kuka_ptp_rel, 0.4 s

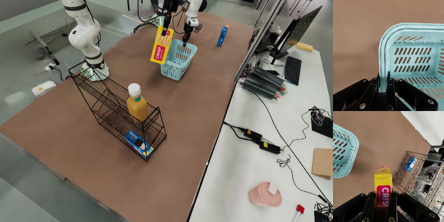R joints 17 -3 14 -101 -25 85 10, 472 -373 421, 2 -50 -87, 37 -80 47, 28. L joints -24 33 -28 -93 15 126 -55, 483 16 165, 0 -9 -100, 2 -100 9, 19. Camera 860 -1146 865, -22 54 -81, 88 47 7

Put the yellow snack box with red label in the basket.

R: PTP_REL {A1 0.67, A2 4.26, A3 0.30, A4 6.28, A5 10.32, A6 4.96, A7 -16.73}
R: GRIP(0.0)
L: GRIP(0.0)
